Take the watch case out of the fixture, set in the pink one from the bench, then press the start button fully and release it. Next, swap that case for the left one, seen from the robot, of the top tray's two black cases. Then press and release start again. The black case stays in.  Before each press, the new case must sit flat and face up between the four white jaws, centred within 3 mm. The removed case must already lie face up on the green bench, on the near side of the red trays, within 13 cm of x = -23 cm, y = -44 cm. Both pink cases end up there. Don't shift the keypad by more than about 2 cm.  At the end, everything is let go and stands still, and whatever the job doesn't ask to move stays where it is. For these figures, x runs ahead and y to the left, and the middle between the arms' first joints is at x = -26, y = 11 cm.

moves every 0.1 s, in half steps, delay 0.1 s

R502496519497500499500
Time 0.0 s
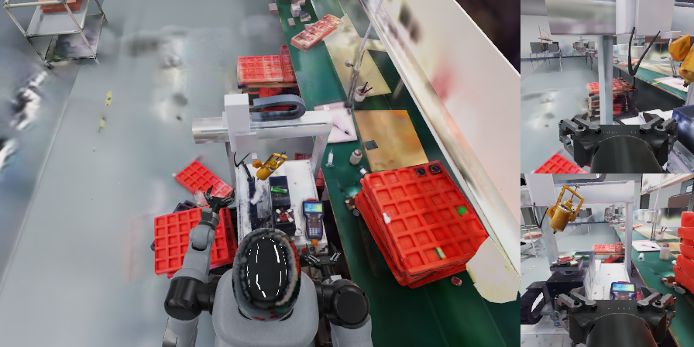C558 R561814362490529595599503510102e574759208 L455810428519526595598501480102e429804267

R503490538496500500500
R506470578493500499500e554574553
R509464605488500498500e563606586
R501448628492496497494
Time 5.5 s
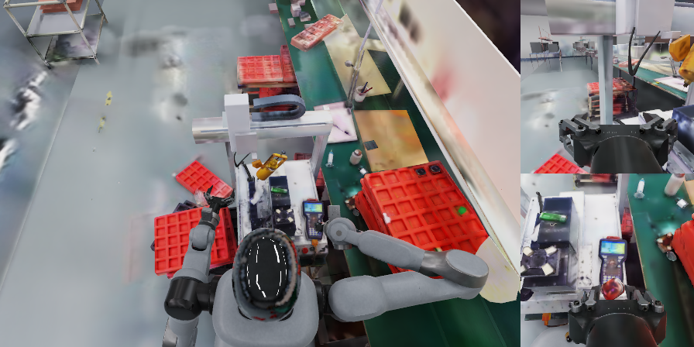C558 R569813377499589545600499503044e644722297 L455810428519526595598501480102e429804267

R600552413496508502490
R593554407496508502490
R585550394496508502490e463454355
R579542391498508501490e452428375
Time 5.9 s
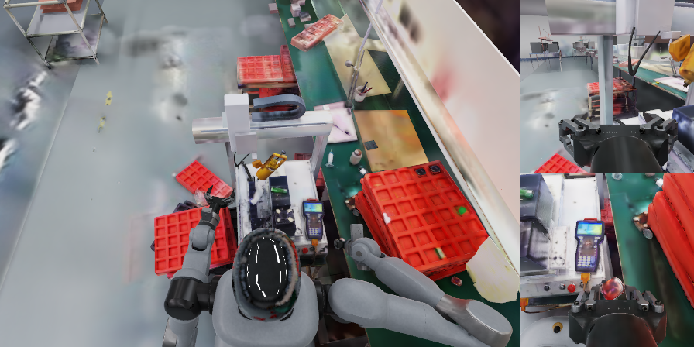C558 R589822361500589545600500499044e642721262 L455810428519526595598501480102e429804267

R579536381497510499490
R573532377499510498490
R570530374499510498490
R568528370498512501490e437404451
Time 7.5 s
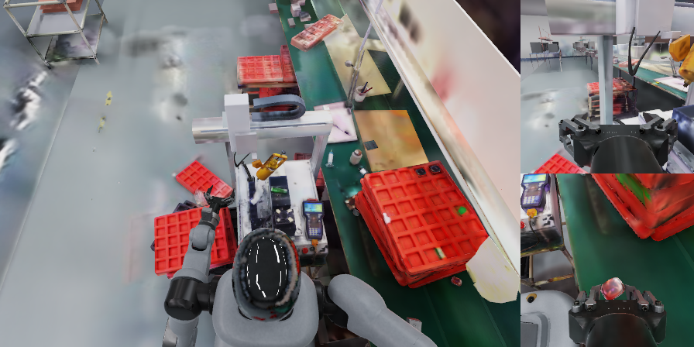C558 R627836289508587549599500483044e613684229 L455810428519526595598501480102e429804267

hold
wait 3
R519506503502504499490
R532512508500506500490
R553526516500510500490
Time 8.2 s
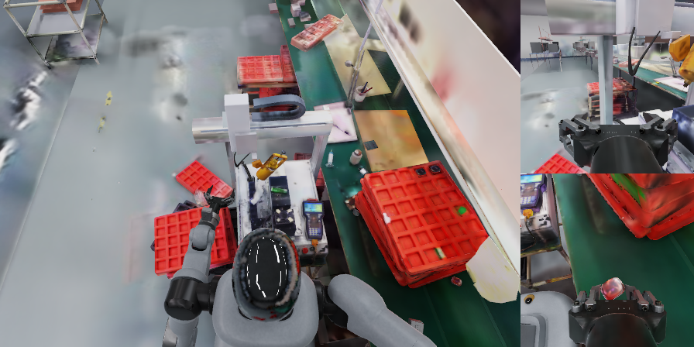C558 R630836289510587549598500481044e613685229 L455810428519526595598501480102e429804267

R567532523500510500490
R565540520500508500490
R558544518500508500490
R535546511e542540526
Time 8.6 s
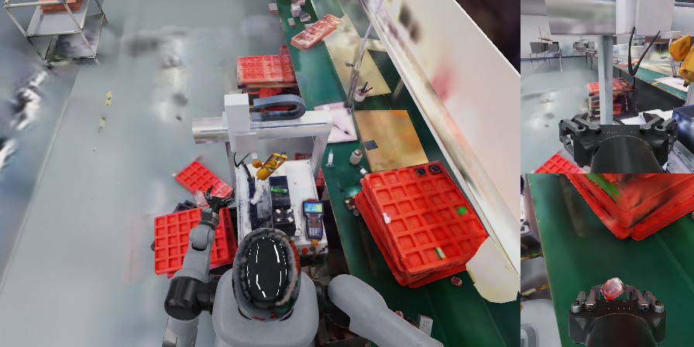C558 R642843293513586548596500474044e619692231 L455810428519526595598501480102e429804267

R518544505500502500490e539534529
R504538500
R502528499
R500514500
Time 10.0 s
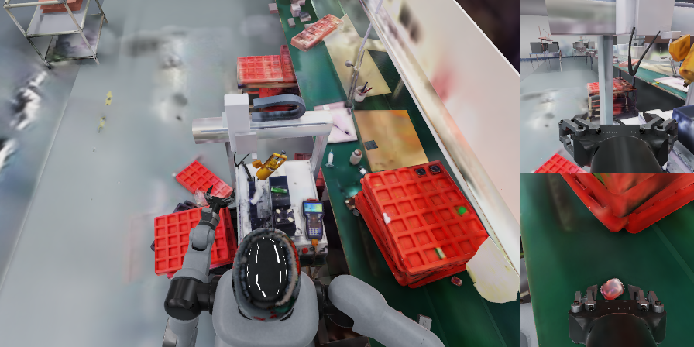C558 R646853294514586548596500472058e626700235 L455810428519526595598501480102e429804267

hold
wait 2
R501486497
R501470497
R522468501504502498500
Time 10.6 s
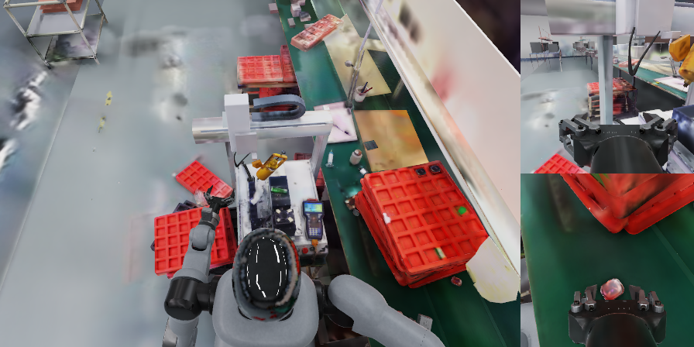C558 R646851294514587548596500472060e626699235 L455810428519526595598501480102e429804267

R543472508507504497500
R583480514515506494500
R610486522518508492500
R628494523518510490489e524538516
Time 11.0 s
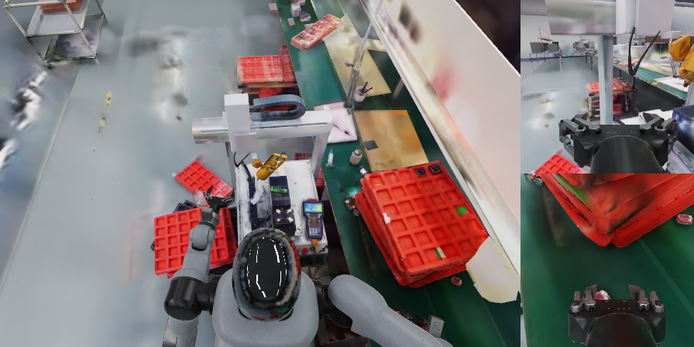C558 R656846297517582554595501469060e624699233 L455810428519526595598501480102e429804267

R627498528520508491489e533546525
R628504529518506492493
R630504529516508491500
R627502541515510489500
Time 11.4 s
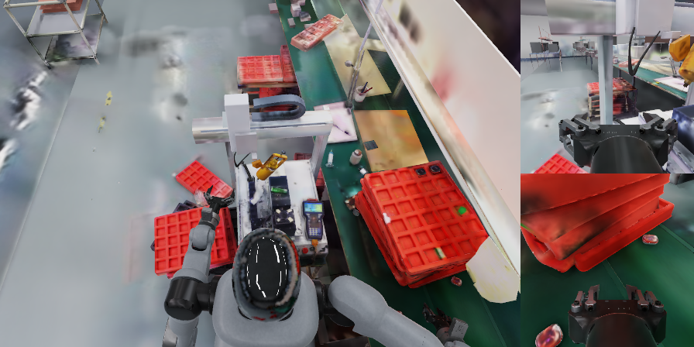C558 R681845303524573564593501463049e629709237 L455810428519526595598501480102e429804267

R623502547516510491500
R609502555512506493500
R601500557508506492500e531548552
R574500555505506496500
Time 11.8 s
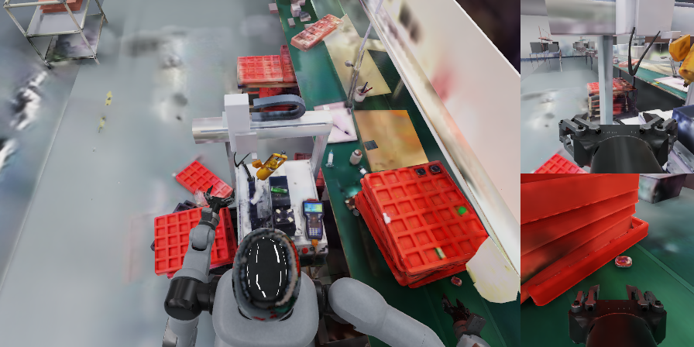C558 R705845313532564569590501457049e634721243 L455810428519526595598501480102e429804267

R555502550
R536502537502502499500
R525500528
R511502510
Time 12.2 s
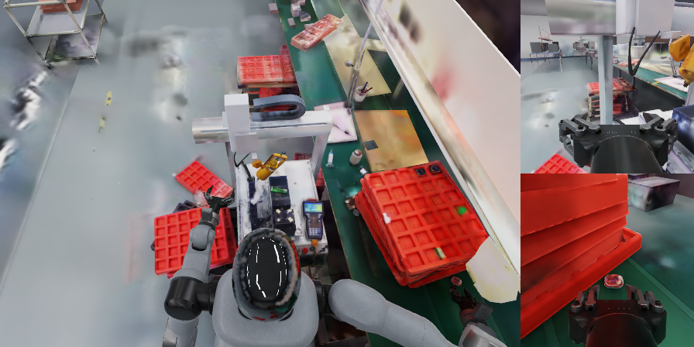C558 R715845322535562570589500455049e638726250 L455810428519526595598501480102e429804267

R504500505
hold
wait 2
R507512512496502502500
R515520524493502503500
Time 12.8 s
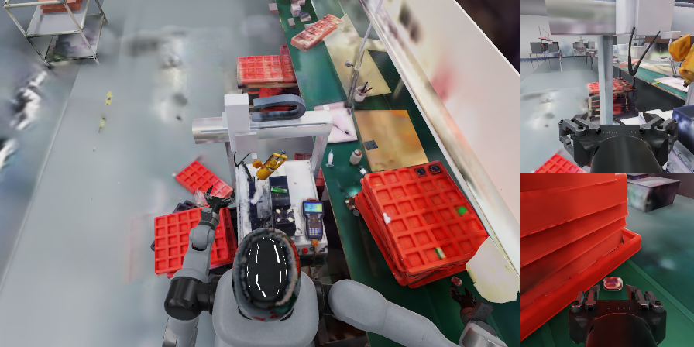C558 R716846323535563569589500454049e639727252 L455810428519526595598501480102e429804267

R518522536494500502500
R518522531494500502500
R512520519
R511514515
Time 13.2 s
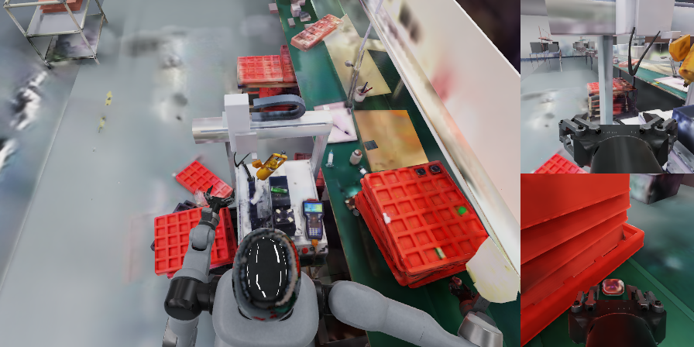C558 R719851328534567566589500454049e641730258 L455810428519526595598501480102e429804267

R504510505500500500474
R503504501500500500474
R501502497500500500482
R500502496499500498482
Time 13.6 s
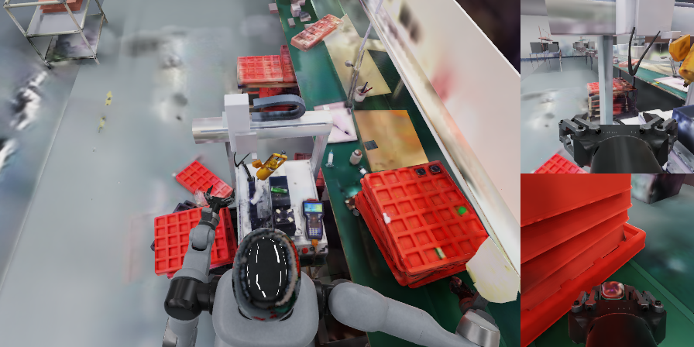C558 R720852330534567566589500454042e641732259 L455810428519526595598501480102e429804267

R498502496499500498482
R497502497
hold
hold
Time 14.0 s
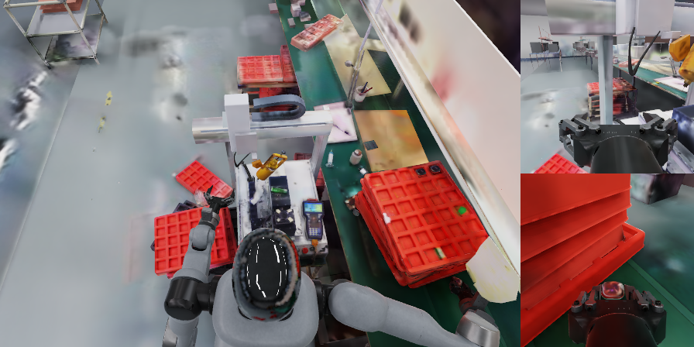C558 R720852330535567566589500454042e641731259 L455810428519526595598501480102e429804267

hold
R492488491
R487472480
R462470462502494499490
R436474447506490498490
R409488422506488499490
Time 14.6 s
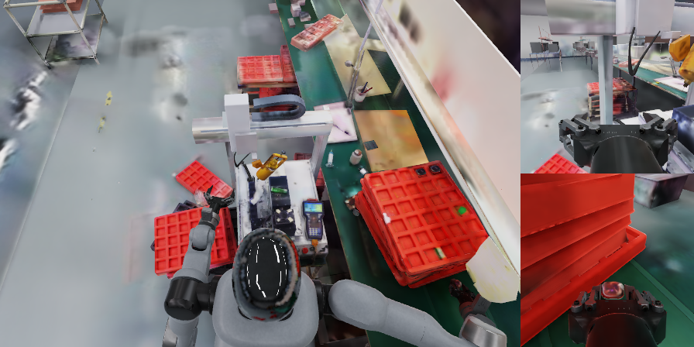C558 R714847325533565568590500457042e640725255 L455810428519526595598501480102e429804267

R395492419506484499490
R382496434504484498490
R375496448504488498490
R366494467503488501490e458470440
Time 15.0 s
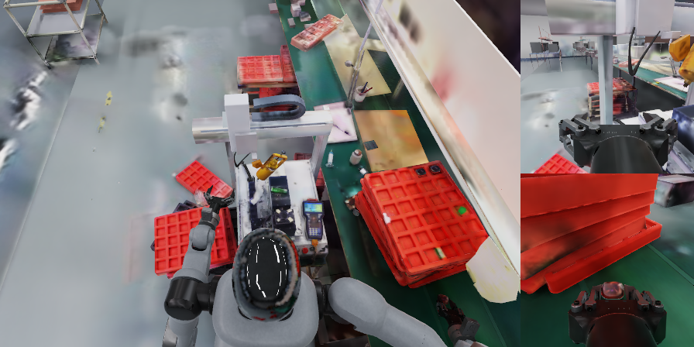C558 R692846309526562574595499467042e634719241 L455810428519526595598501480102e429804267

R363494476499488503490e455472437
R367488490499492503490
R362488499499492503490
R358488505500492504490e462472462
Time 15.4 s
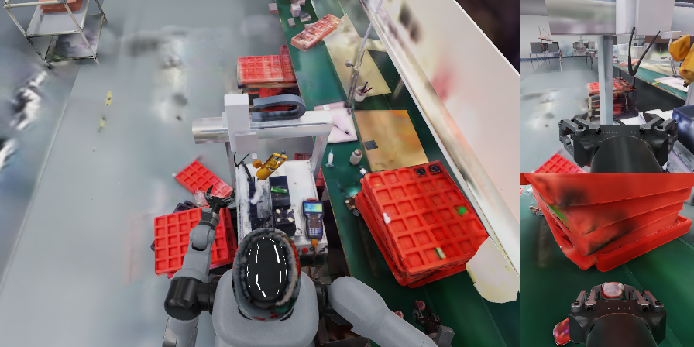C558 R664845304520564575597498475042e626712231 L455810428519526595598501480102e429804267

R359490507497492503490e456480454
R366484523497494503490
R365478541497494503490
R371472558499492503490e488486492
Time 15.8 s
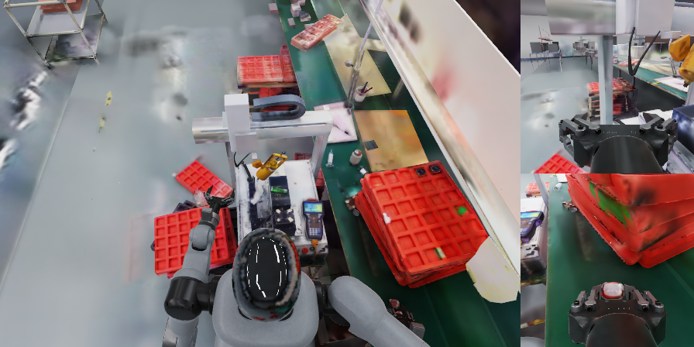C558 R637843307515566574598499481042e620707226 L455810428519526595598501480102e429804267

R375470569500490504490e497494499
R392464588499492503490
R400462600499492503490
R408456614503490503490
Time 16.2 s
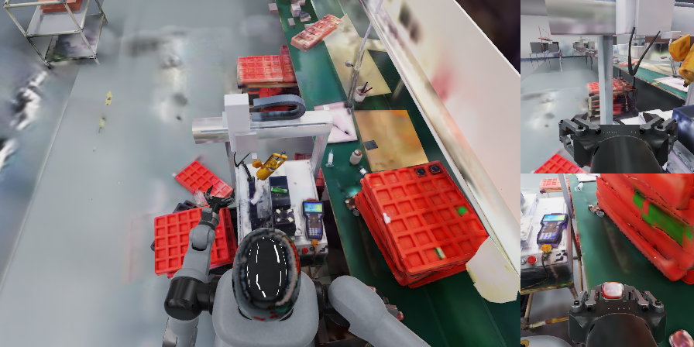C558 R614838320510569572599499487042e621706227 L455810428519526595598501480102e429804267

R419454620503490503490
R430454626503490501490e560536568
R437452630504490500490e568540586
R436452628504490500490
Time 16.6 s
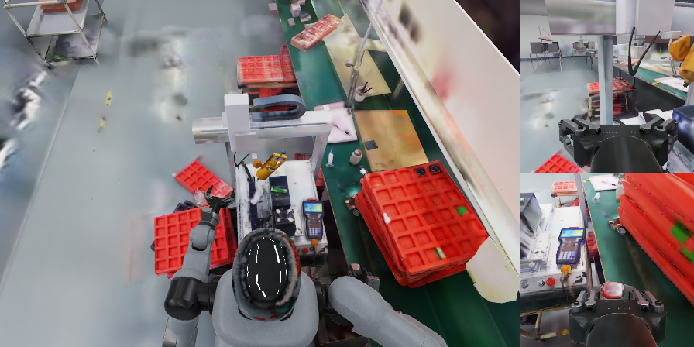C558 R600830343506569572600499492042e630713237 L455810428519526595598501480102e429804267

R438450627504490500490
R431448628505490502490
R428448625504490500490e553528653
R417450615504488500490e542514676
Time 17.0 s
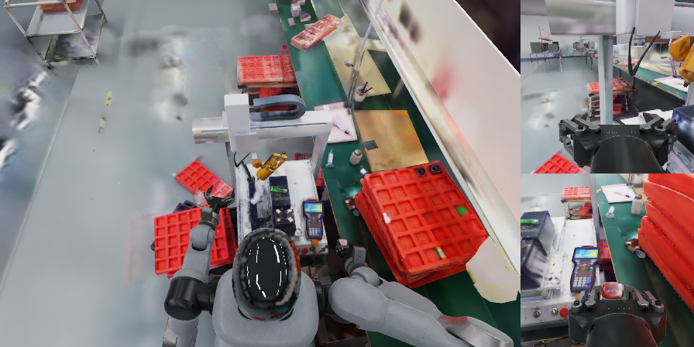C558 R588822368503568573600500496042e641722259 L455810428519526595598501480102e429804267

R405450607504488500490
R392454588502490499490
R384452579504490498490
R373456553504490500490
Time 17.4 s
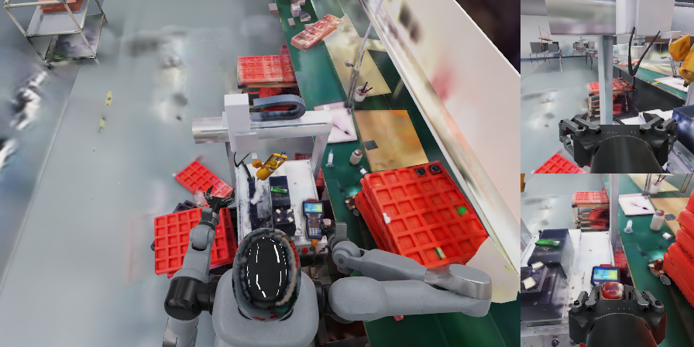C558 R570813387499568574600500502042e644724295 L455810428519526595598501480102e429804267

R368462531503492501490
R368470512501492502490
R373474503501492502490
R391488499500494500490e426540611
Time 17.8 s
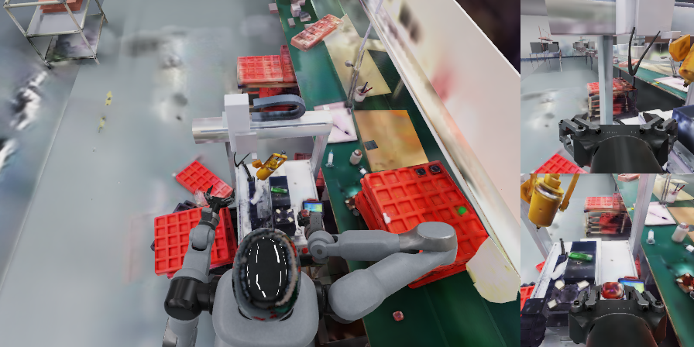C558 R545806392496567574600500505042e634727328 L455810428519526595598501480102e429804267

R402496501e424544592
R426516501499496503490
R444526502
R476530504
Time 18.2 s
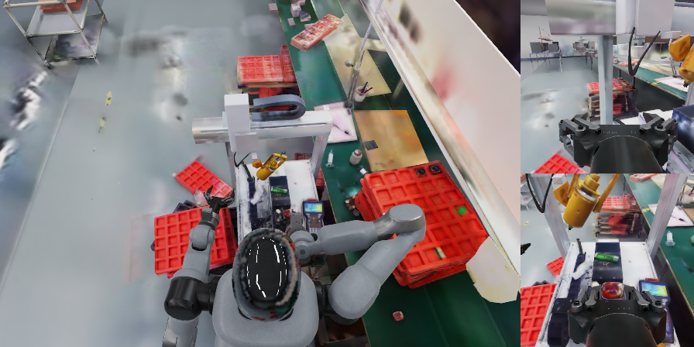C558 R528806392493567574600500509042e621733345 L455810428519526595598501480102e429804267

R489530500e476504521
R500518500e488496512
R499506503
R500500504
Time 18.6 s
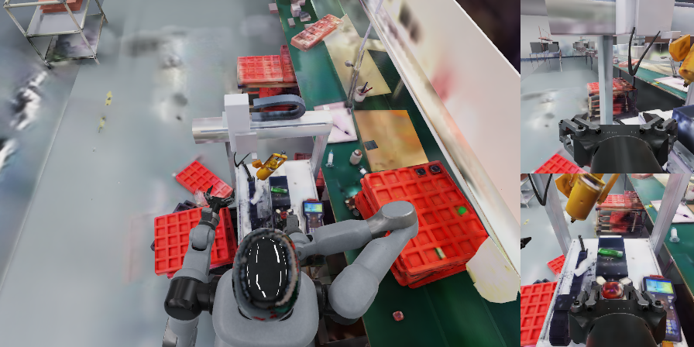C558 R525810392493567574600501509042e618735349 L455810428519526595598501480102e429804267

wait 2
R500504504
R502506504
R500508500
R500510500e491490510
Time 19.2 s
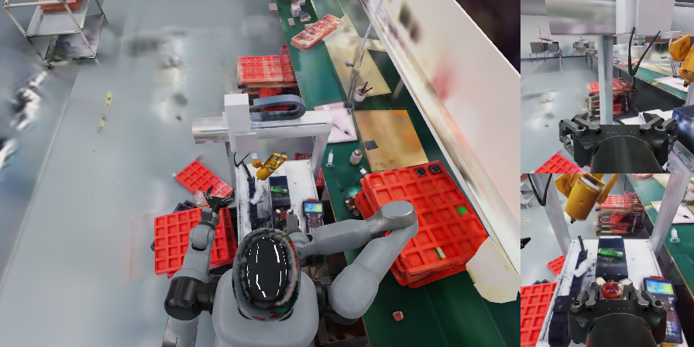C558 R525811393493567574600500509042e617735349 L455810428519526595598501480102e429804267

R500510500e490486511
R500508500
R500506500
hold
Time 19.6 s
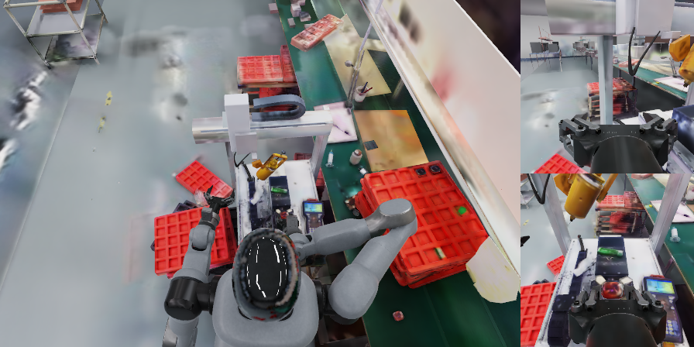C558 R525812392493567574600501509042e616733350 L455810428519526595598501480102e429804267

R500500500
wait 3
R500500500500500500514
R500500500500500500512
R500500500500500500509
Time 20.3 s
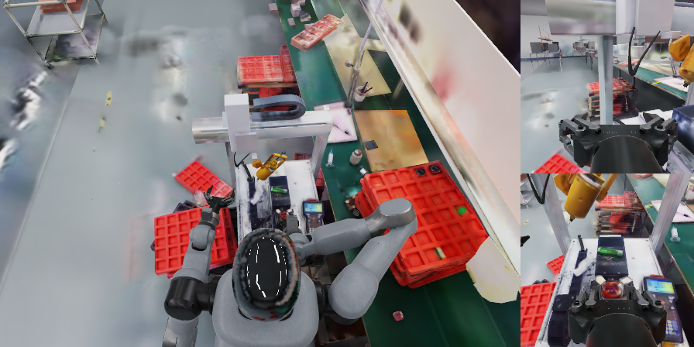C558 R525812392493567574600501509047e616733350 L455810428519526595598501480102e429804267

hold
hold
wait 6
R501482497
R502464495
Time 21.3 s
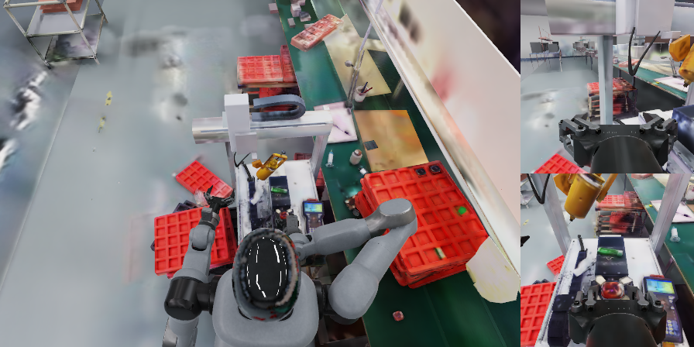C558 R526812392493567574600500509052e617733350 L455810428519526595598501480102e429804267

R524456494498498501500
R548458495494498501500
R586474498488500498492
R604488498488498498492
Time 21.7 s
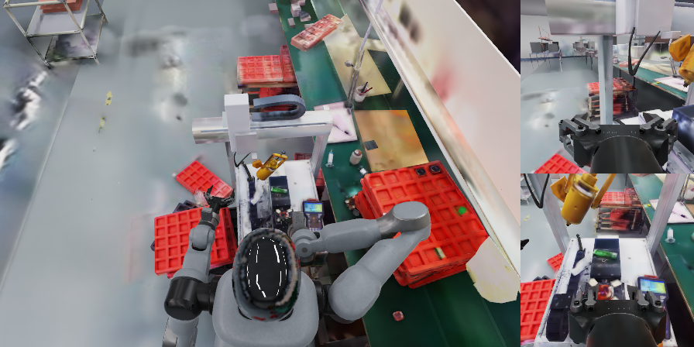C558 R532805391492570571599500511051e625727341 L455810428519526595598501480102e429804267

R608522483488502497486
R596548465487502495490
R571580443490502491483
R556600432492504491488
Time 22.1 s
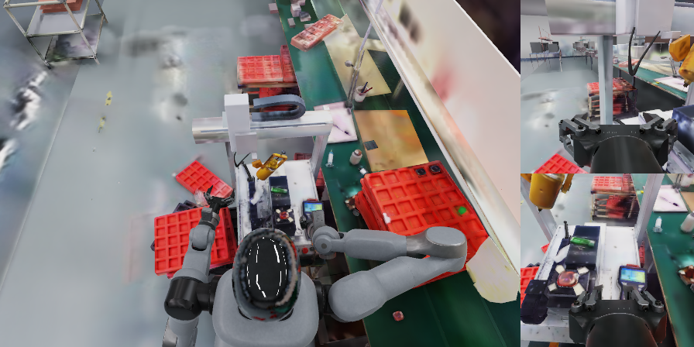C558 R551811387494575565599498512035e639723319 L455810428519526595598501480102e429804267

R533618416490504491483e503556486
R528618418492506492488e496568500
R520624415492506492477
R518626420492504491483
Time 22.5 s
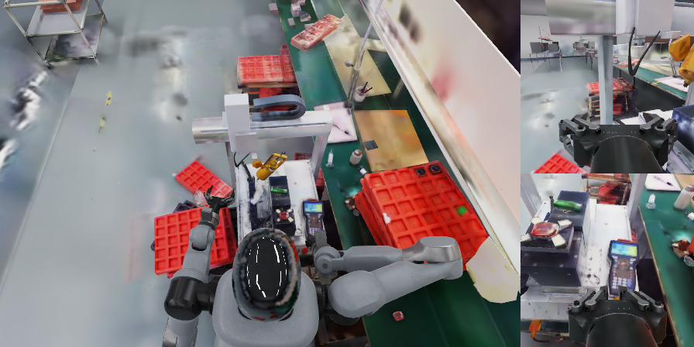C558 R558832373500577563599492509013e639733317 L455810428519526595598501480102e429804267

R514622437492502491492
R516612456496502491500e473574514
R514592487499502492500e477564508
R513580505497504493500
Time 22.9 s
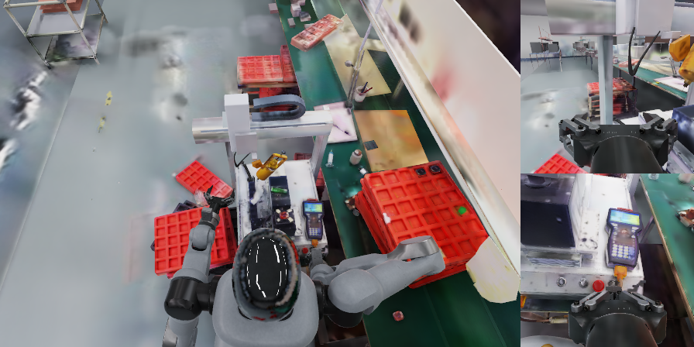C558 R561855363506579561599487508000e634747323 L455810428519526595598501480102e429804267

R506552519
R504536514498502496500
R503518507
R500506504e499508494
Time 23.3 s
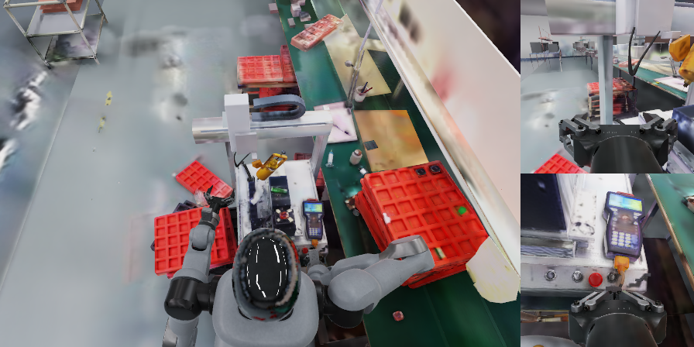C558 R562865365510580559598483506000e630753325 L455810428519526595598501480102e429804267

Re504504489
R504500498
hold
hold
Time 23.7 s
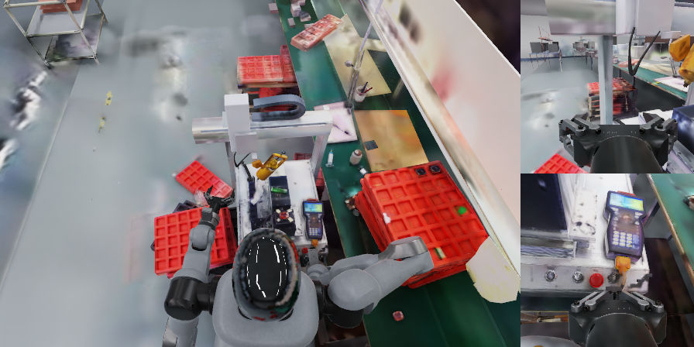C558 R562865365510580559598483506000e630754325 L455810428519526595598501480102e429804267

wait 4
R500504504
R500506511
R503508512
R499506513
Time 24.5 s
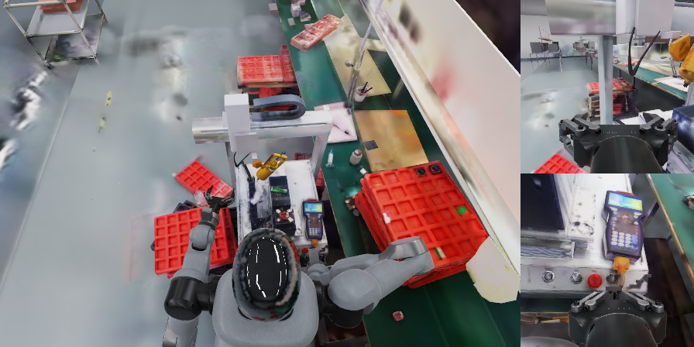C558 R563866366510580559598483506000e630754325 L455810428519526595598501480102e429804267

R498506516
R496506515
R497508514
R497510514
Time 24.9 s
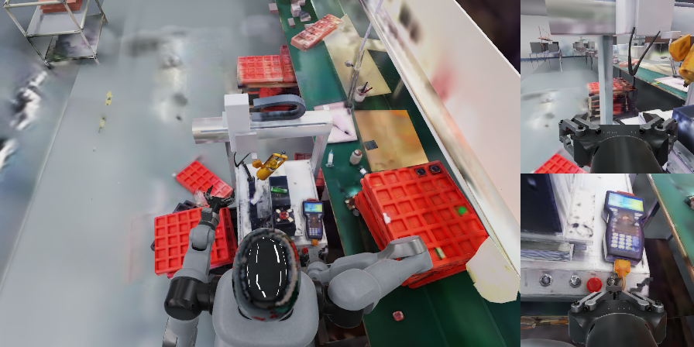C558 R562867369510580559598483506000e629754326 L455810428519526595598501480102e429804267

R498508512
R497506508
R496508506
R498508505
